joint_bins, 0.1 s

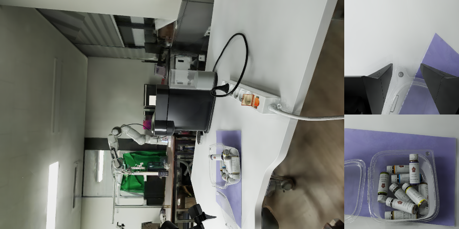R joints 31 120 73 -15 4 -37, 414 228 39, 43 17 -89, 84 -43 33, 49. Camera -33 -501 310, 88 47 -10, -7 -8 -99

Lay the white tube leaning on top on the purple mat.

125 119 129 119 125 129 146
